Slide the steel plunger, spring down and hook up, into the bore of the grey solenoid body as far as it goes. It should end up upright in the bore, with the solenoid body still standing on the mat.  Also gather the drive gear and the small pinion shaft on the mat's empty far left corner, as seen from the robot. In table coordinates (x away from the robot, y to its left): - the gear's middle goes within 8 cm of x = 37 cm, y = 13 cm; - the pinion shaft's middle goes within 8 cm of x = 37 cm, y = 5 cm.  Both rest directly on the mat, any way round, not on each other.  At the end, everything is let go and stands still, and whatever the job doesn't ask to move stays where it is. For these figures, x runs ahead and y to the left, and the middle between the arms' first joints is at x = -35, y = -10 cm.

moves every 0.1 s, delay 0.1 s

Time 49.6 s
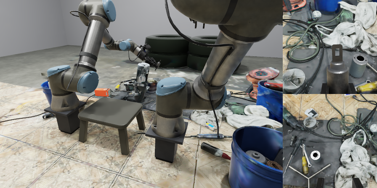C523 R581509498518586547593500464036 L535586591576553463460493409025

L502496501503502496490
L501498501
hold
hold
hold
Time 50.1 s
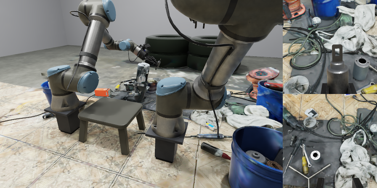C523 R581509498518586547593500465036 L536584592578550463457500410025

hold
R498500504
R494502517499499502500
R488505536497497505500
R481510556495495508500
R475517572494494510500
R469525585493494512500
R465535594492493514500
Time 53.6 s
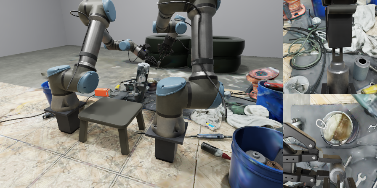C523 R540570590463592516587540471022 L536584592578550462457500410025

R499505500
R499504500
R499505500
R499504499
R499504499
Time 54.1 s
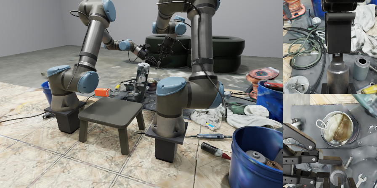C523 R539571590463592516587540471022 L536584592578550462457500410025

R499504499
R499504500
R499505500
R499504500
R500504499
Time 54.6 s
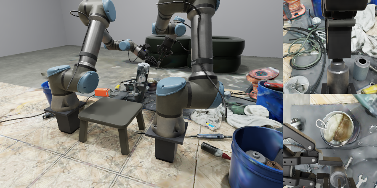C523 R539572591463592516587540471022 L536584592578550462457500410025

R500503499500500500478
R500502499500500500478
R500501499500500500479
R500501499499500500495
hold
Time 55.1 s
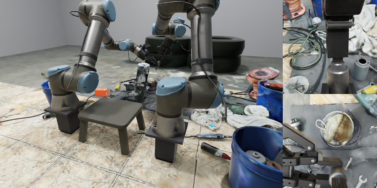C523 R539573591463592517587540471004 L536584592578550463457500410025

hold
hold
hold
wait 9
L500500500500500500540
L501500500500500500540
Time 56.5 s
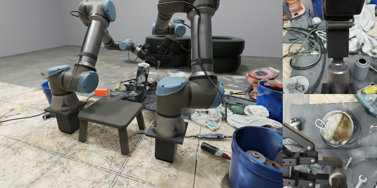C523 R539573591463592516587540471004 L536584592578550462457500410024

L501500500500500500540
L500500500500500500540
L500500499500501500530
L500500499500501500517
hold
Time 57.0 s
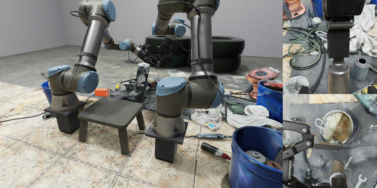C523 R539573590463592516587540471004 L536584592578550462457500410073

hold
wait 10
R508508492499501498496
R529527469497502492496
R556550438493503483496
R576562411491503477496
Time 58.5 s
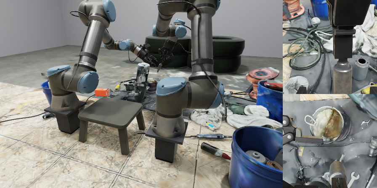C523 R545580584469594513589534468004 L536584592578550462456500410075

R579562399489503476496
R569551404490502479496
R546532431493501486496
R522513467497500493496
R506501492
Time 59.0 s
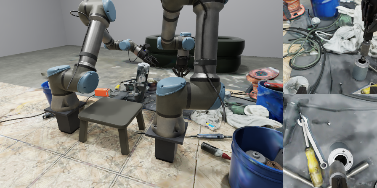C523 R573603546499600500593501463004 L536584592578550462456500410075

R501498501
R500498501
R500498501
R500498501
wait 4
R500505501
R500509501
R500512501
R500513499
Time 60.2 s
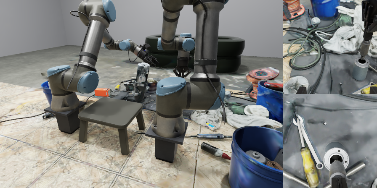C523 R574603546500600500593500463004 L536584592578550462456500410075

R500512499499500501496
R500511498
R500510498
R500508499
R500509498
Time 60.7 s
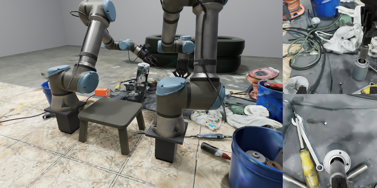C523 R574608546500600500593500463004 L536584592578550462456500410075

R500508498
R500508498
R500507499
R500507499
R500506498
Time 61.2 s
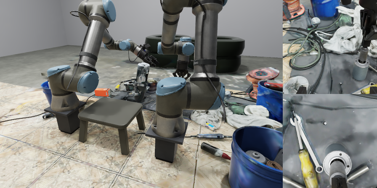C523 R574610546500600500593500463004 L536584592578550462456500410075

R500506498
R500505498
R500506499
R500505498
R500505498
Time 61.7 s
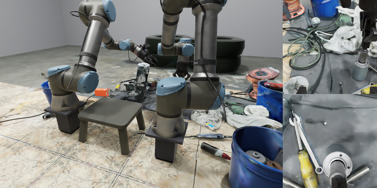C523 R574612546500600500593500463004 L536584592578550462456500410075

R500505498
R500505498
R500506498
R500505498
R500506499
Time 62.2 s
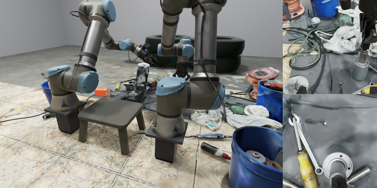C523 R574613546500600500593500463004 L536584592578550462456500410075

R500505498
R500504498
R500503498
R500502498
R500502498
R500502499
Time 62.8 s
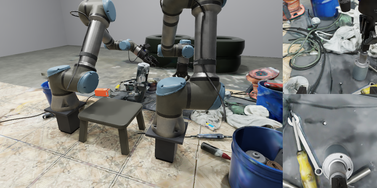C523 R574614546500600500593500463004 L536584592578550462456500410075

hold
R500507500
R500512500
R500517500
R500517500
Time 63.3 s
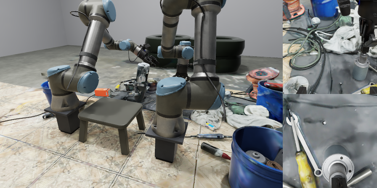C523 R574617546499600499593500463004 L536584592578550462456500410075

R500516500
R500515500
R500514500
R500511500
R500507500
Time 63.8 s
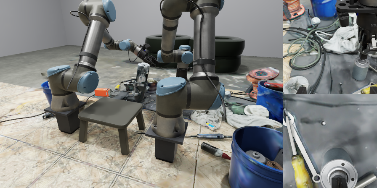C523 R574623546499600499593500463004 L536584592578550462456500410075

R500504500
R500504500
R500504500
R500503500499500500526
R500501500499500500526
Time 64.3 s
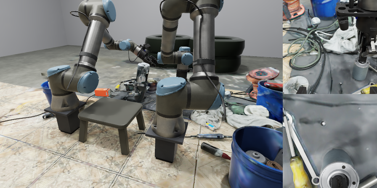C523 R574625546499600499593500463004 L536584592578550462456500410075

R500501499499500500525
R500499500500500500514
R500494501500500500522
R500488500500500500520
R500482501500500500518
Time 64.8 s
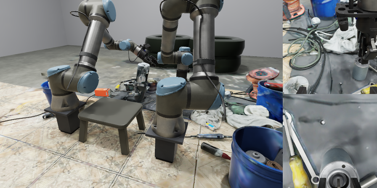C523 R574625545499600498593500463031 L536584592578550462456500410075

R500481501501500500506
R500481501
R500483500
R500490499
R500495501
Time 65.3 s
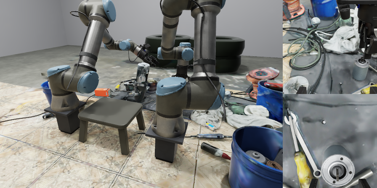C523 R574618545499600499593500463050 L536584592578550462456500410075

hold
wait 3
R502496499501499500500
R507488496504496501500
R514476491509492502500
R520465486513488503500
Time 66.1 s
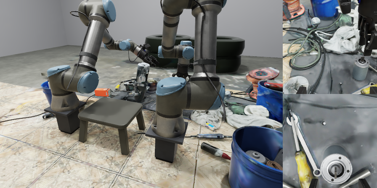C523 R575614545499600502594502466050 L536584592578550462456500410075

R524456480517486502500
R526451476519483501500
R525449471521482498500
R523450469521482496500
R520454468520484494500
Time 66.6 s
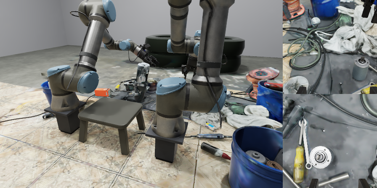C523 R586594535494596529599509492050 L536584592578550462456500410075

R517461471517486493500
R512470476513489493500
R507482484508493495500
R503493493504497498500
R500500498
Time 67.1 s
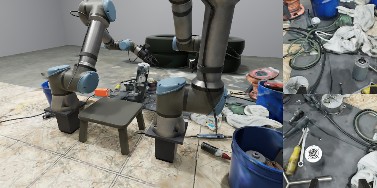C523 R592579525495588548599500511050 L536584592578550462456500410075

hold
R499502499
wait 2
L501503500502501501500
L505513498506505503500
L509527496513512507500
L514541495519519509500
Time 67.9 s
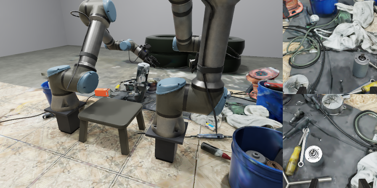C523 R592579525495587549599500511050 L537587591575553461453503412075

L516550495525525512500
L517557495528530513500
L516559497530534514500
L515558500529537515500
L515553503529539515500
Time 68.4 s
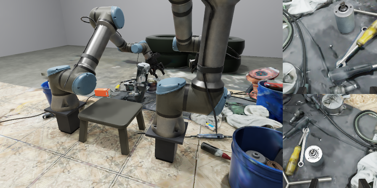C523 R592579525495587548599500511050 L544610589545581462419520445075

L515547505527540515500
L514540506524538515500
L513531507521534514500
L512523506517529512500
L510516505512522509500
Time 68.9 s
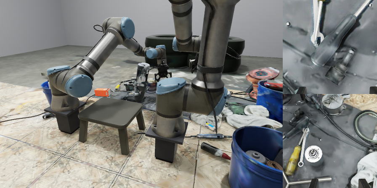C523 R592579525495587548599500511050 L550629592507598483401508506075

L507509503507514506500
L503503502503506503500
hold
hold
hold
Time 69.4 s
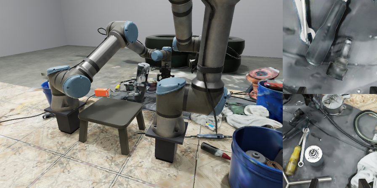C523 R592579525495587548599500511050 L552632593498600491403500523075

hold
L499507499499501500482
L499512499498502501482
L499517498497503501482
L498516500496503501500
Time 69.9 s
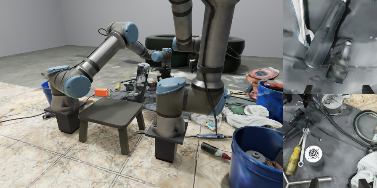C523 R592579525495587548599500511050 L552635592497599490403500525059

L498513499497503500500
L499513500
L499514499
L499516498
L499515497
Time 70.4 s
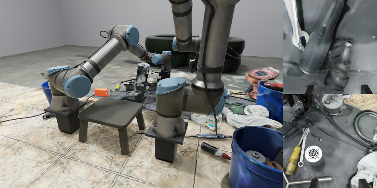C523 R592579525495587548599500511050 L552641592496599487404500528057

L499513497
L499510497
L500507498
L500505499
L500504499500500500460
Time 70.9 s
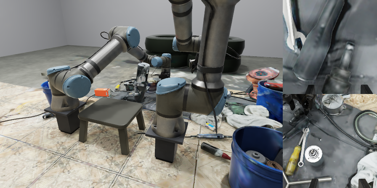C523 R592579525495587548599500511050 L551645591496599487404500528057

L500501500500500500460
L500500499500500500460
L500501499499500501460
L500501499500500500464
L500500499500500500464
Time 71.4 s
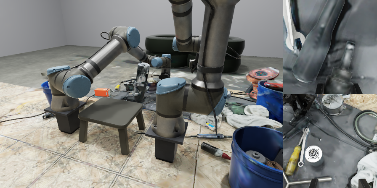C523 R592579525495587548599500511050 L551646591496599487404500528036

L500500499500500500464
hold
hold
hold
hold
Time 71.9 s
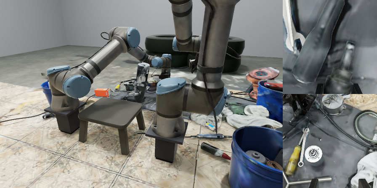C523 R592579525495587548599500511050 L551646591496599486404500528036

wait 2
L499494501
L498488502
L497483502
L497480503
L496481503
L497484503
L498490503
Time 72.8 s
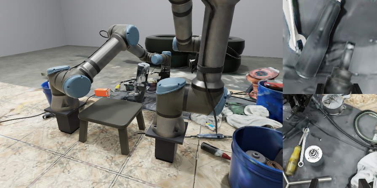C523 R592579525495587548599500511050 L550640591495599486404499528036

L499495502
L499497502
L499497502
L499497502
L500497502
L500497502
L500498501
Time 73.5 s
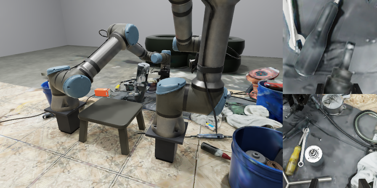C523 R592579525495587548599500511050 L550638592496599486404500528036

hold
hold
hold
hold
L493487505500496500490
L476452517500487500490
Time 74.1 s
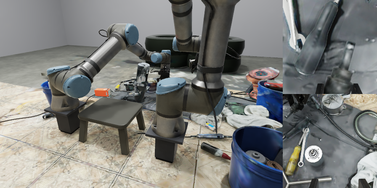C523 R592579525495587548599500511050 L550638592496599486404500528036

L450407529501474500490
L429376532501465500490
L449414520501476500490
L448421511500477500490
L449429505500478500490
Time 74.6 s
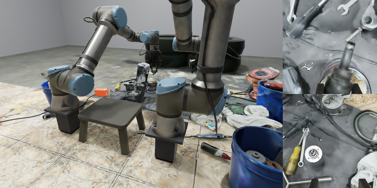C523 R592579525495587548599500511050 L529600602500599487400499492036

L445425503500476500490
L474465500500489499490
L494493499
hold
hold
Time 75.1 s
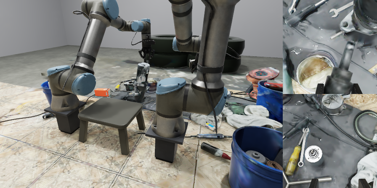C523 R592579525495587548599500511050 L514580603504599487404500471036

hold
L497514507500497500490
L486548523499489500490
L469591540499479500490
L453624547499472500490
L444631540499470500490
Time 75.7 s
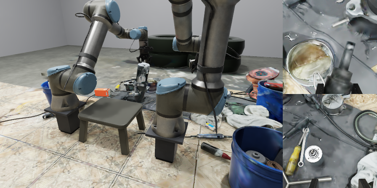C523 R592579525495587548599500511050 L508600613506599488410500456036

L446615527499473500490
L460579513499481500490
L481538504500491500490
L495511500
L500502499
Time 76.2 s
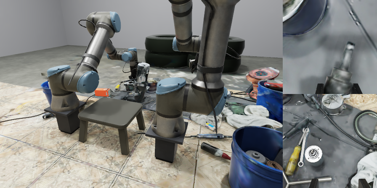C523 R592579525495587548599500511050 L490638623510599490428500431036

L500502499
L500502499
hold
hold
hold
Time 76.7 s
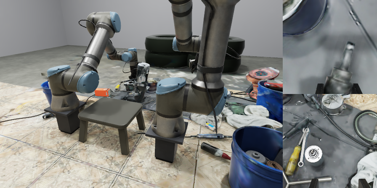C523 R592579525495587548599500511050 L490638622510599490428500431036

L500506499
L500512499
L500517500
L500517500
L500513500
L500507501
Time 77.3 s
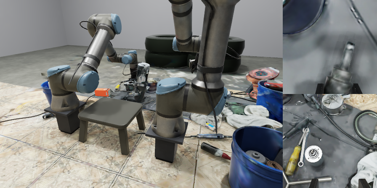C523 R592579525495587548599500511050 L490644622510599490428500431036

L500503500
L500502501
L501502501
L500502500500500500527
L501500501500500500527
